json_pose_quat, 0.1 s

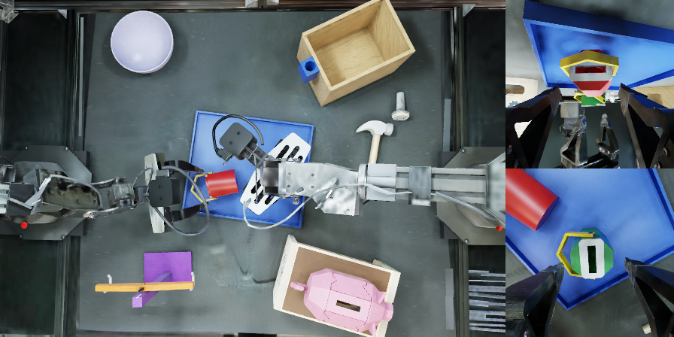R 42 -19 93, 10 14 -98, 78 -62 -1, 60. L 12 123 60, 11 -79 -60, 99 14 0, 60. Camera 0 -8 853, 7 3 -100, 1 -100 -3
{"right": {"position": [0.042, -0.019, 0.093], "rotation": [0.040, -0.897, -0.434, -0.077], "gripper": 0.060}, "left": {"position": [0.012, 0.123, 0.060], "rotation": [0.336, 0.588, 0.675, -0.292], "gripper": 0.060}}

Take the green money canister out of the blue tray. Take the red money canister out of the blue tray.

{"left": {"position": [0.016, 0.118, 0.063], "rotation": [0.342, 0.580, 0.678, -0.296]}}
